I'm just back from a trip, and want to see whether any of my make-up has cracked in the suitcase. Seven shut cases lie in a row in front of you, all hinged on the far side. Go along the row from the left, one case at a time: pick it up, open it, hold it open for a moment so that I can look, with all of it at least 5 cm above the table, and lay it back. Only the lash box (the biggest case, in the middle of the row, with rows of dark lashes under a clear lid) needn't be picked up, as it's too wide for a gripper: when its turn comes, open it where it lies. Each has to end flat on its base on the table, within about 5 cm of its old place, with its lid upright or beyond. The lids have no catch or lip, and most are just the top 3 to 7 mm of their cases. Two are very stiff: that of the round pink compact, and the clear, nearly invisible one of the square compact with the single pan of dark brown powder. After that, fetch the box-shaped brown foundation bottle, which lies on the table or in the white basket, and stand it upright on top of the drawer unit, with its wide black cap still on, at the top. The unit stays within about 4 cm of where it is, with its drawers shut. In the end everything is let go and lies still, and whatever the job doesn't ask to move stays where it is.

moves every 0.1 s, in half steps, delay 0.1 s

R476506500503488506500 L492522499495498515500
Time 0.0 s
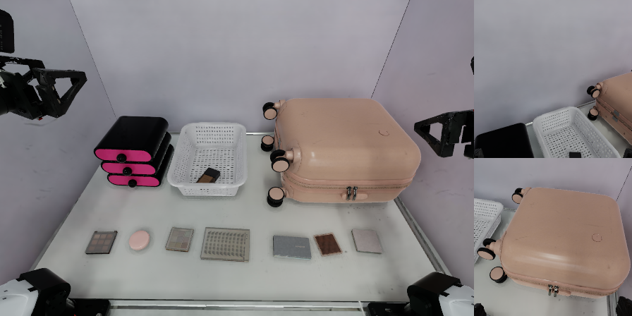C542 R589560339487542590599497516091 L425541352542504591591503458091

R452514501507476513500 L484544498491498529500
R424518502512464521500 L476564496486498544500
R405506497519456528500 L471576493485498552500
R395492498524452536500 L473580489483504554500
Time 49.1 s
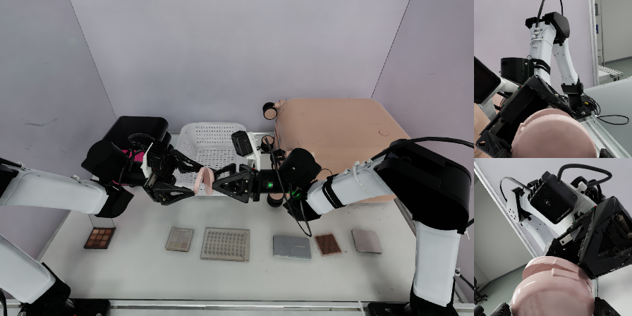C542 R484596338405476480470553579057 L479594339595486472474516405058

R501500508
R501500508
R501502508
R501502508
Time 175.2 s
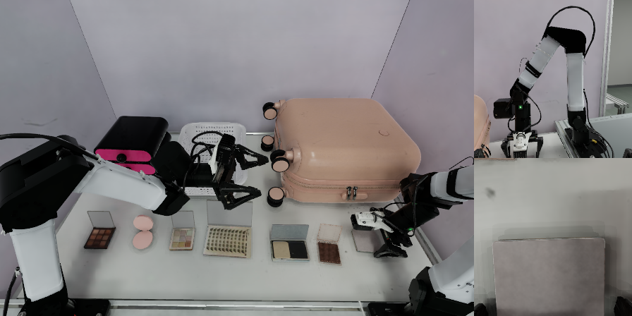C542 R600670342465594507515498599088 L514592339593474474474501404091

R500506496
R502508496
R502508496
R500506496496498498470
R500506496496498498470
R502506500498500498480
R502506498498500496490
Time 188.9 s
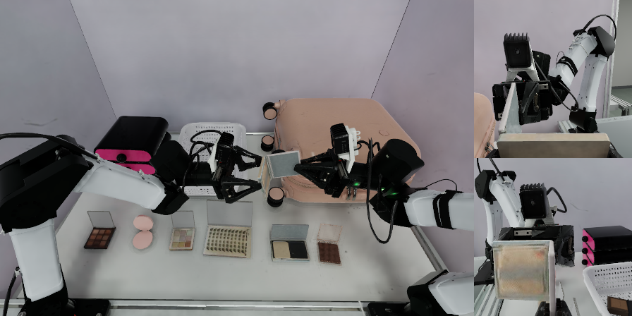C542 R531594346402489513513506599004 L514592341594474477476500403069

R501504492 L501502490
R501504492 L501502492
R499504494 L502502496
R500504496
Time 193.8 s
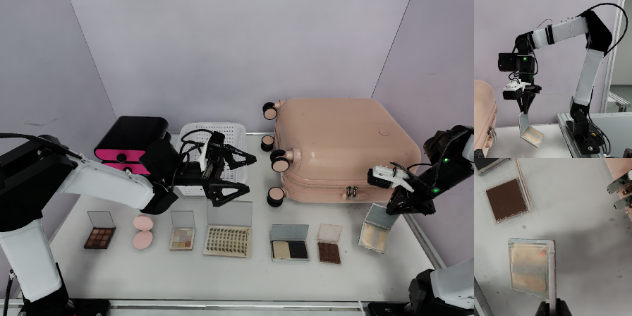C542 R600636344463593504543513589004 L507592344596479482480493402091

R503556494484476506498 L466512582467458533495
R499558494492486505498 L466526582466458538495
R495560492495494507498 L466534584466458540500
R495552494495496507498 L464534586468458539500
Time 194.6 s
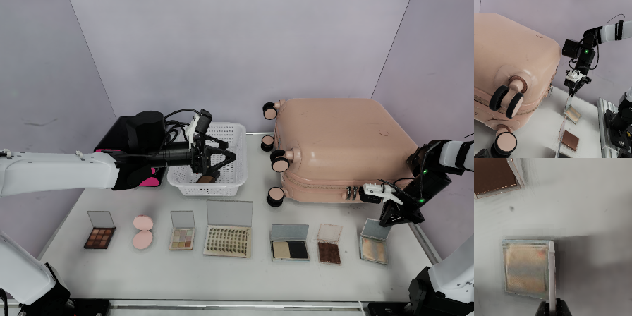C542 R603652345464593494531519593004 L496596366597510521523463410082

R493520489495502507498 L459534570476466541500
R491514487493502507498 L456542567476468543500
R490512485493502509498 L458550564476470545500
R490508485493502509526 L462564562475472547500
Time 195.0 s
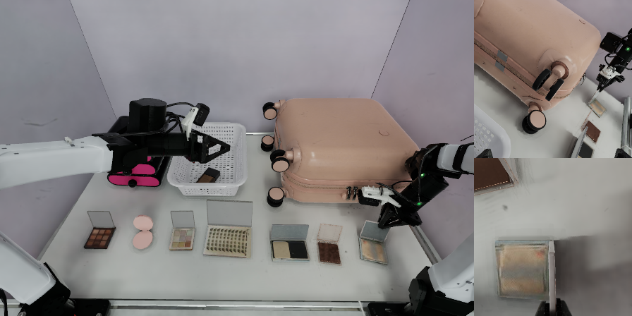C542 R603654345464593494531518593004 L490599375589530535545458421079

R490508485493502509526 L462582562473474549500
R490506485493502509540 L462594558471476553495
R490500485491502509529 L459592554471478553495
R491488487491502509522 L459584552473480553500
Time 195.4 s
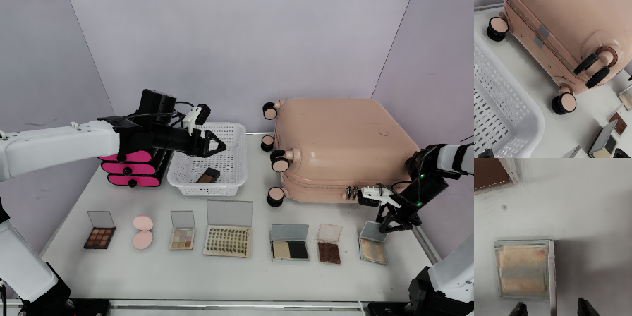C542 R603655345464593494531518593042 L485609384575552540563459434076

R493480489493502507506 L457582551473482553500
R493460493493502507500 L456582547473484555500
R493440495495502507500 L454584545473486555500
R491414493501498506500 L454588541474490557500
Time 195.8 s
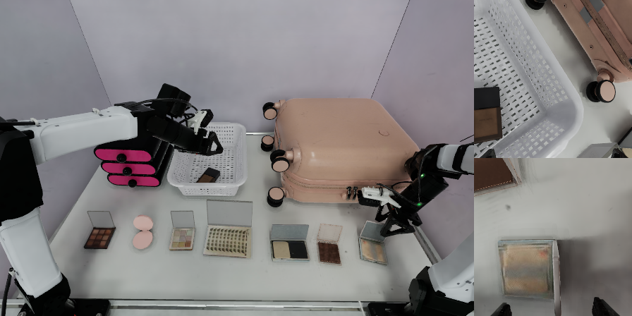C542 R603654345464593493531519593056 L481619392557572538578467446075

R486398485506494503500 L453588537472492557500
R477388470510488503500 L455584531473494555500
R470384461514484503500 L458582524473496553500
R466402457510482503500 L461570512476498547500
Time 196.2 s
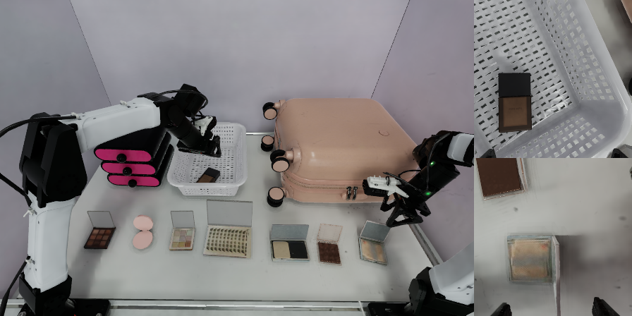C542 R603644346465594497529514595056 L478628398540586533586478453075

R461410450506480503500 L465568510476502545500
R461420450506480503500 L466568505476504545500
R465428453504482504500 L470562505478504540500
R467434455506484503500 L472562497483504532500
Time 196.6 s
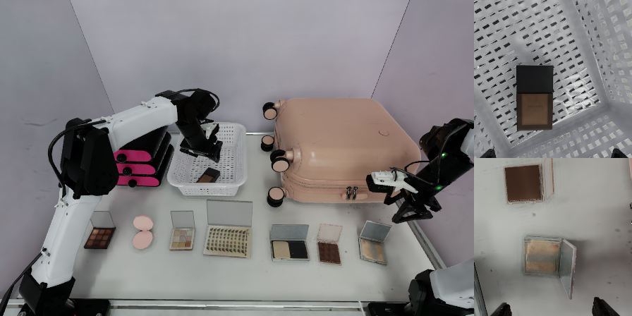C542 R599631341467594502519505598056 L475638403521595524590491457075

R472444459504484504500 L473556489486504523500
R472454461502486504500 L477544488490506517500
R476460464502488504500 L485542493493506513500
R479466472500492504500 L487542493493506511500
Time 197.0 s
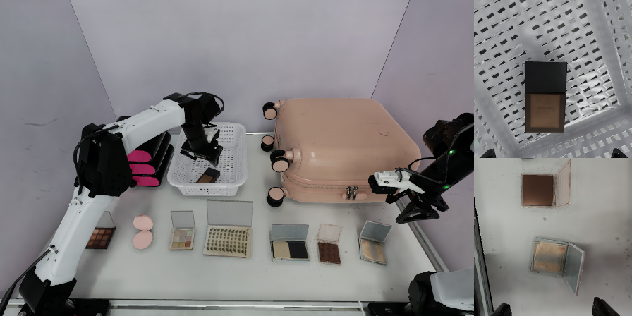C542 R596625337467594503513501599056 L473642404514597521590496457075

R482468476500492504500 L489542491493504511500
R482468478500492504500 L489538495493504509500
R482468478502492504500 L494532499495504507500
R482468476502492502500 L494528499497504506500
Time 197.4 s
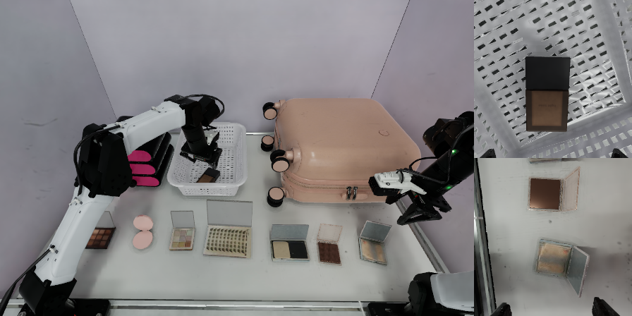C542 R594623335467594503509500600056 L472644403512597519590497457075

R484468478502492502500 L496528498497504506500
R486472481502494502500 L496526498497504506500
R490478485 L496520500496504504500
R492482485 L496510500
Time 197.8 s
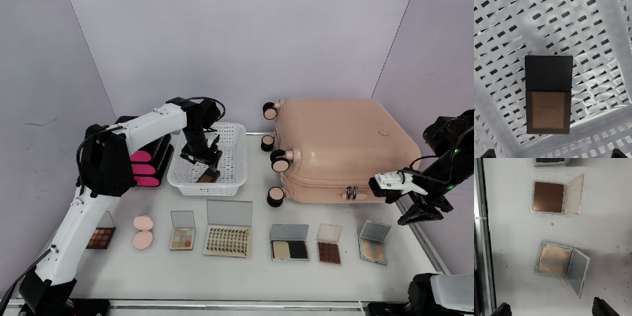C542 R593621334467594503506499600056 L472646403510598518590498456075

R493482487
R493482487 L500488500
R493484487 L500488500
R495484488 L500488500
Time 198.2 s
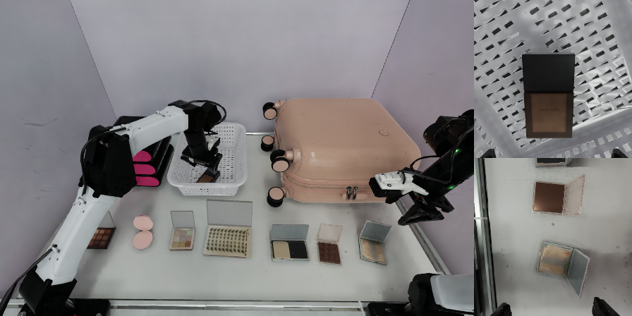C542 R592620333467594503505498600056 L472649403509598516589499454075

R495490492 L500488500
R496494496 L500488500
L500488500
L500488500
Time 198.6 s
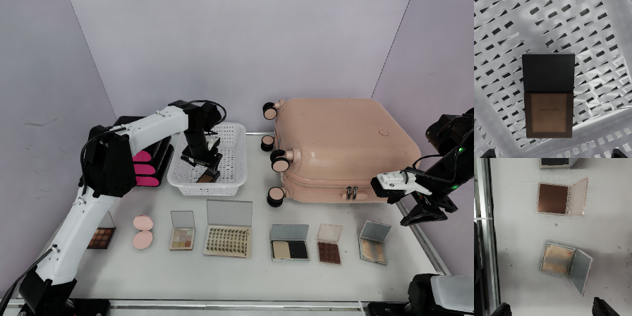C542 R592619332467594503505499600056 L472649403509598516589499454075

L500488500
L500488500
L500490502
L500490502
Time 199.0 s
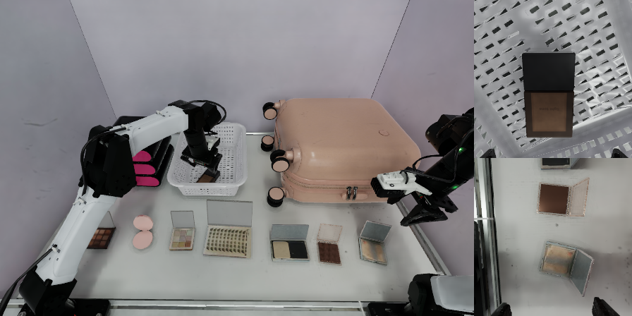C542 R592619332467594503505499600056 L472649403509598516589499454075

L500490502
L500490502
L500492502
L500492502
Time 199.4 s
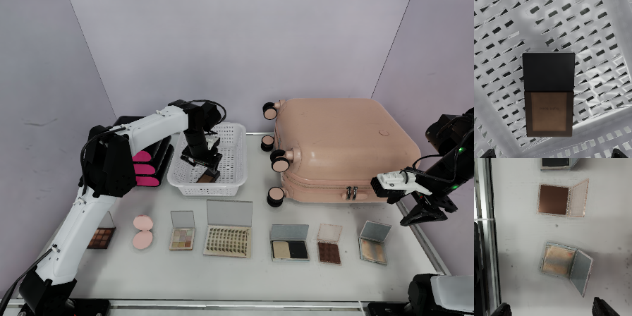C542 R592619332467594503505499600056 L472649403509598516589499455075

L502492502
L500512504
L499532506498500500500
L499556508494500503500
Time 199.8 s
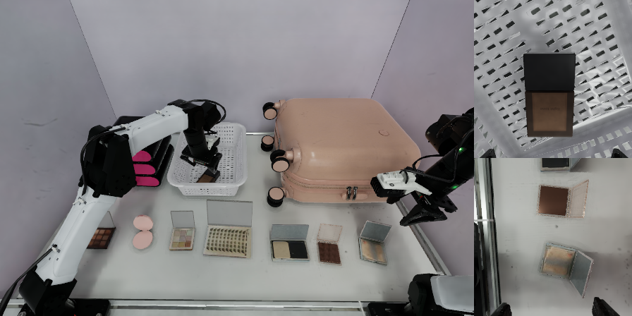C542 R592619332466594503505499600056 L472649403509598516589499455075

L499572510492500505500
L501586510490500505500
L505596510490502505500
L505598506490502505500
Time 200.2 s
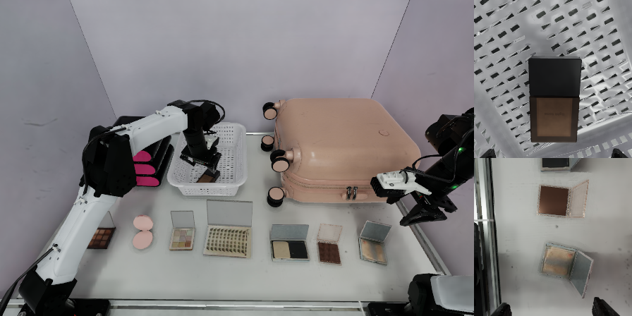C542 R592619332466594503505499600056 L471651404509598516590499456075

L505588506492502503500
L505578506494502503500
L504576502494502503500
L502584498492502505500
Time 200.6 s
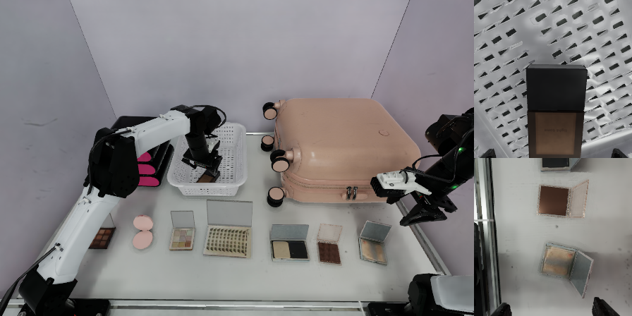C542 R592619332466594503505499600056 L472655406509598516590499456075

L500588496490502505500
L499594492489502507500
L497592490489502507500
L497586488489502507500
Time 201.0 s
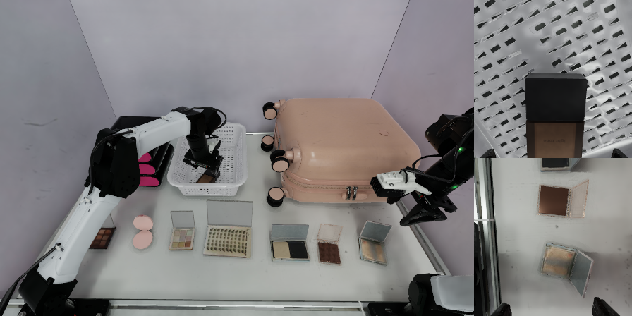C542 R592619332466594503505499600056 L472656407510598518590499456075

L497578488489502507500
L497574488488502505500
L495574488489502507500
L495572488488502505500
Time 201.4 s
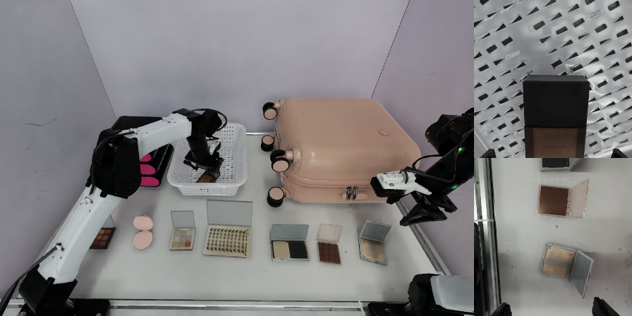C542 R592619332466594503505499600056 L472658407509598517590499456075

L495566486489502507500
L495546488492502505500
L499518494
L502494500
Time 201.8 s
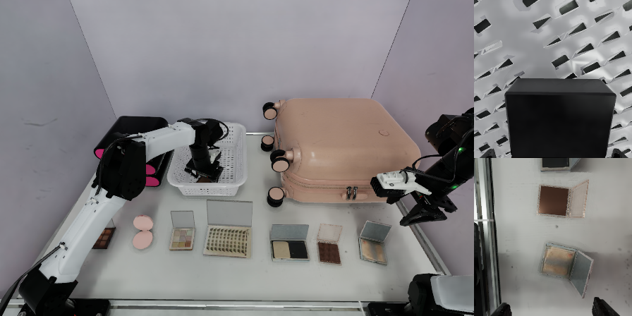C542 R592619332466594503505499600056 L471667406506599512590500456075

L504488502
L502488502
L502488502
L502488502
L502488500
L502490502
L500490502
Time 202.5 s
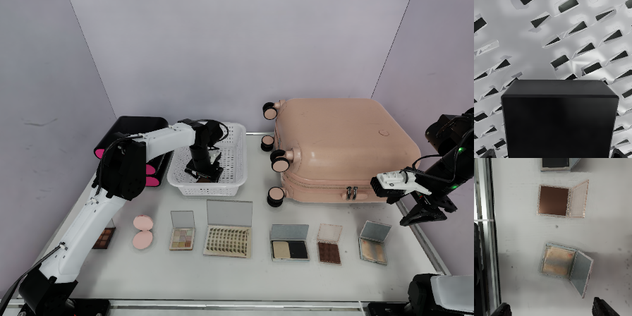C542 R592619332466594503505499600056 L471668406506599512589500455075

L500490502
L500490502
L502490500500500498464
L500490502500500498464
